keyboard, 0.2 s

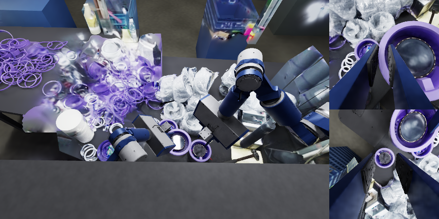R 168 554 207, -7 100 -6, -60 1 80, 32. L 41 629 259, 48 79 37, 61 -1 -79, 14. Base. Head 0 60. Camera 876, 3 86 51, 100 -3 0

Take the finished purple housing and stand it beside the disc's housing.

R> d9 r5 w7 e1 x1 L> x14
